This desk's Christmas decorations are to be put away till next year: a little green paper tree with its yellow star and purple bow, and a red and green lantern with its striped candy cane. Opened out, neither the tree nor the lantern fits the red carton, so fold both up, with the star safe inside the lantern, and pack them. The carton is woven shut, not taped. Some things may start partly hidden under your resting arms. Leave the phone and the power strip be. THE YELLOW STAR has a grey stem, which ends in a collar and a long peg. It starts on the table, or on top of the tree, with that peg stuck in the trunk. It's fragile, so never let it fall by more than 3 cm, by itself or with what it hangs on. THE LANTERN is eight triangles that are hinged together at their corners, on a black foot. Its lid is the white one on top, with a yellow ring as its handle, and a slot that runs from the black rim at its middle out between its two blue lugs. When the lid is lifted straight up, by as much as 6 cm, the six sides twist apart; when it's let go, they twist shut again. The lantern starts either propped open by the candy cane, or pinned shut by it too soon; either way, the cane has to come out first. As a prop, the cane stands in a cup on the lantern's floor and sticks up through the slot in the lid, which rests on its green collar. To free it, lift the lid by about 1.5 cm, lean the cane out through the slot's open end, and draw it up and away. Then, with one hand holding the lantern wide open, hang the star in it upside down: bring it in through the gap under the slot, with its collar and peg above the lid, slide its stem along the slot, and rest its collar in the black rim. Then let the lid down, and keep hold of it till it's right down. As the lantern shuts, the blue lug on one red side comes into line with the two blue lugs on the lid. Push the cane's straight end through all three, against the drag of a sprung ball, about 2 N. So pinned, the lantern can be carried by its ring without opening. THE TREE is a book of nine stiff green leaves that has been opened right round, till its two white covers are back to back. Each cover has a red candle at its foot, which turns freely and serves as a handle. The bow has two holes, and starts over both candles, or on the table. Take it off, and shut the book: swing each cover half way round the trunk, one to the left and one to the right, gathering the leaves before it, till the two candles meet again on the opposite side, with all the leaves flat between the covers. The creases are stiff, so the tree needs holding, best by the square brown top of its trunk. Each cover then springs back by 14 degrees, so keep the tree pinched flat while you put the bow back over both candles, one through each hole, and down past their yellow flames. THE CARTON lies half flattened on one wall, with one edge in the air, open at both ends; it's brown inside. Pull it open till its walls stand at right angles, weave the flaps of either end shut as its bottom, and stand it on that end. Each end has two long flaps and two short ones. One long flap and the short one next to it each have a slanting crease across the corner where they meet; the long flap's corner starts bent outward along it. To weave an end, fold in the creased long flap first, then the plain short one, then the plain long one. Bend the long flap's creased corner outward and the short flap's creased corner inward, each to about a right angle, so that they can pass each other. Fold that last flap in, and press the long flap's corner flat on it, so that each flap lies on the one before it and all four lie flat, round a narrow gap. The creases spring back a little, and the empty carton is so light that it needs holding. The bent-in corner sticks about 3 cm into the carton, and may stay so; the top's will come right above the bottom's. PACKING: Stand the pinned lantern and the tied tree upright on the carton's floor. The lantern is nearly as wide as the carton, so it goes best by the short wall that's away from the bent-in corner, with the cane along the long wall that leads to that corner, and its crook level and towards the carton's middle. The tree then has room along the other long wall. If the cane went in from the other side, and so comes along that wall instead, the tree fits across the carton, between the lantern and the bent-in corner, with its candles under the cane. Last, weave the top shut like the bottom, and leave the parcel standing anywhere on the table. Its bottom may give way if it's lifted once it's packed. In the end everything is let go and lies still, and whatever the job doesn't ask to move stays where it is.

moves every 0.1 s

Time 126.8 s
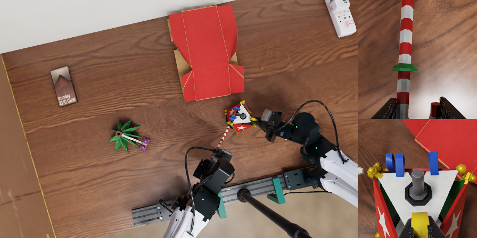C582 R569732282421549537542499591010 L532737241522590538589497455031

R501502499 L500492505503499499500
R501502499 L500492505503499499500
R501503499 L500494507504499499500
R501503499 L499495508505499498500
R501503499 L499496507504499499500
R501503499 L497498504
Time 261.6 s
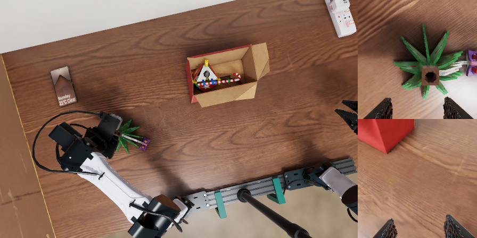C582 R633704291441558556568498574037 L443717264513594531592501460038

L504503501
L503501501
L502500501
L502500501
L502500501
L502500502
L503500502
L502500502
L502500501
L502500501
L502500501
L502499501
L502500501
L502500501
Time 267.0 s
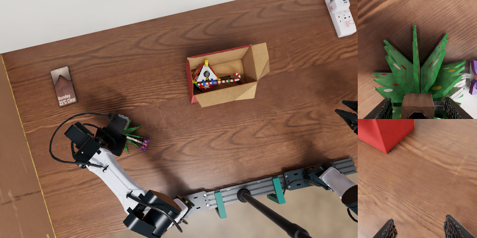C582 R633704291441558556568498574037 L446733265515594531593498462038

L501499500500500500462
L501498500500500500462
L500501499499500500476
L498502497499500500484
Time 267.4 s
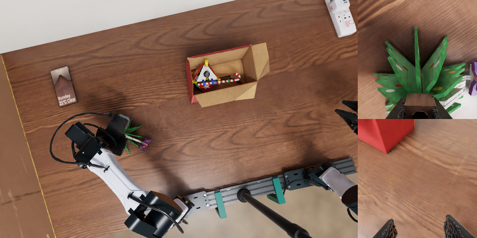C582 R633704291441558556568498574037 L447732266515593532593499462018

L498502498499500500483
L498501498499500500483
L498501498
L498501498
R491511504497497498505 L498501498
R481522507495493496505 L498502498
R473532507491491496500 L498501498
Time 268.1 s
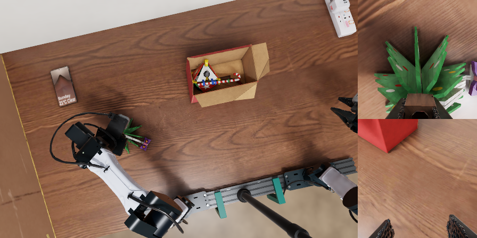C582 R631705293440559554564495577041 L447732266515593532593498462018

R479529502489494497500 L498501498
R479530501489496496506 L498486498500500502490
R476533503490495495506 L497471499501500503490
R471538502489494494500 L495457501503500505490
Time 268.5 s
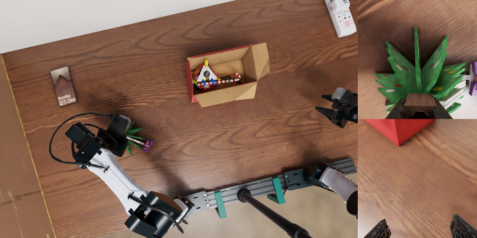C582 R621713296438564544555495584047 L448732264517594530593495462018

R479530500489497495500 L489456506505500508490
R479530498490498495506 L497464504504500507490
R476531499492498494506 L509476499502499504490
R470535498492497493500 L518483497500499501490
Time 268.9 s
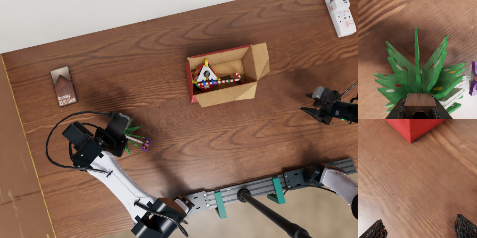C582 R610722298438570535546496589052 L450722265514593533592499462018

R479528497492499495500 L514487497
R479528495492500495506 L521493496499497501490
R475528495494499494506 L527497498500496501490
R468531492495498494500 L534496499501495502490
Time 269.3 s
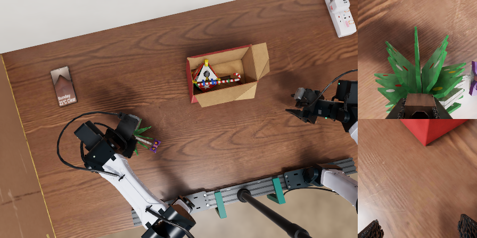C582 R600728297439573530539495592057 L459721264516593532592498462018

R477527492494500494500 L523494501502495503490
R478526490494501495500 L523495499501494502490
R475526490497501495500 L526498498500494502490
R470528487497500495500 L534499497500494501490
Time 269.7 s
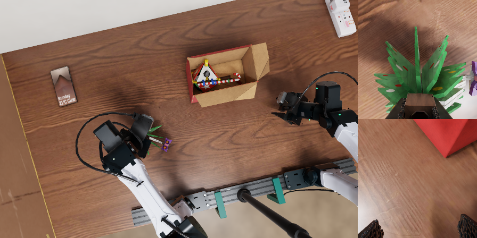C582 R589734295439575526533494594057 L470721264514593534593499463018

R479524488496501495500 L525497498500494502490
R479522487496502496500 L525497498500493501490
R476521486499502496500 L527499499500492502490
R470522482499501497500 L534499498500492501490
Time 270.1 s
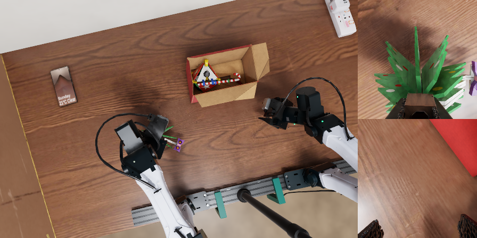C582 R578739290438575524528493596057 L482721264514593534594499465018

R482520486498503496500 L522497498500492501490
R484518485498504497500 L522498499500491501490
R480516482500503499500 L526500499500492501490
R474516477500502500500 L534500498500492501490
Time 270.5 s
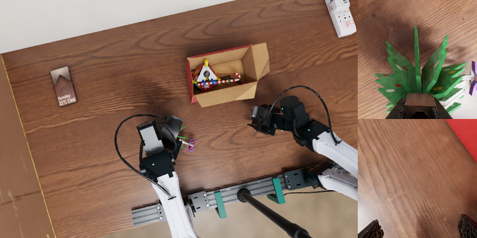C582 R568742284436573523525491596057 L494721263514593534594498467018

R485515483498503499500 L521497499500492501490
R487513482498504500500 L520499500499490502490
R484511479499504502500 L524503501498490502490
R479511472499502503500 L532505500498491502490
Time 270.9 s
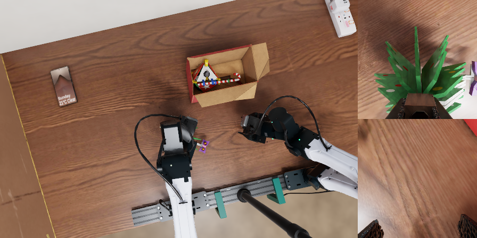C582 R560743276432570521522492597057 L506722263514593533595497469018

R489511481498504500500 L519502501499490502490
R490510480498505501500 L512502502500490502490
R488508477499504503500 L509503503502490503490
R486508473499503503500 L512504502502492503490
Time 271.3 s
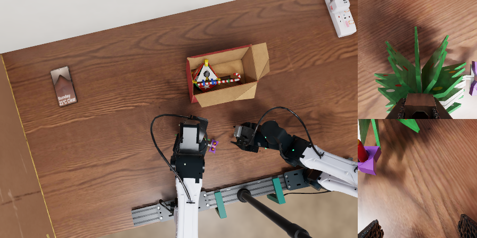C582 R553744267428566519520494598057 L514724262513594532596496473018

R492510480498504501500 L507503502501493503490
R494506487498506502500 L500504504502493503490
R495503491499506503500 L495505505502495503490
R495502492499506503500 L494506504501496503490
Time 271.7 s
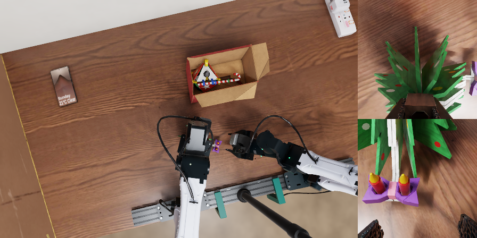C582 R548743260424562517519496598057 L516726262512594532597495476018

R497503493499505502500 L494504504502497503490
R499504495499505501500 L495503504502497503490
R500504497499505500500 L494503504501498503490
R500504498500505500500 L495502504502498503490
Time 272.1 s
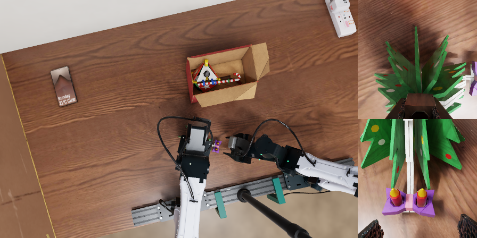C582 R546742258422561517520499598057 L516728262512594532597495477018

R499502498500505501500 L495502505502498503490
R499502498500504501500 L495503504501498503490
R501504499500504500500 L495501504502498503490
R503505501501504499500 L495501504502498503490
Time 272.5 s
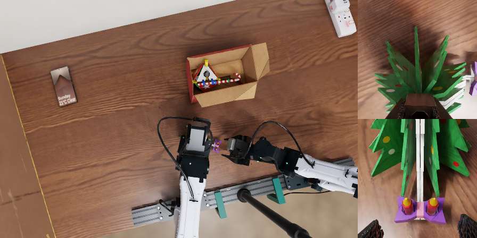C582 R544742256421559516520500598057 L516729262512594532597495477018

R504505502501504499500 L495500504502498503490
R504505503501504499500 L495499504502498503490
R504505503501504499500 L495498505502498503490
R505505503501504499500 L495498505502498504490
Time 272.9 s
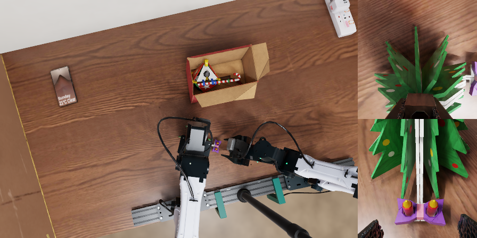C582 R544742256421559517521500598057 L516729262512594532597495477018

R505505503501503499500 L495498505502498504490
R505505503501503499500 L495498505502498503490
R504505503501503499500 L494498505502498503490
R505505503502503499500 L494498505502498503490
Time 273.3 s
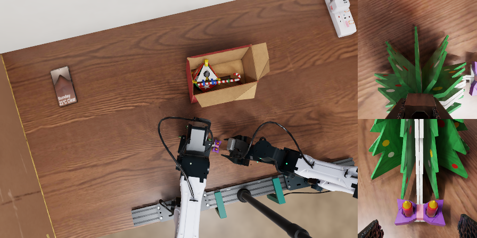C582 R544742256421558517521500598057 L516729262512594532597495477018

R505505503501503498500 L494498505502498503490
R505505502501503498500 L494498505502498503490
R504504503501503499500 L494498505502498503490
R504505503501503499500 L495498504501499503490
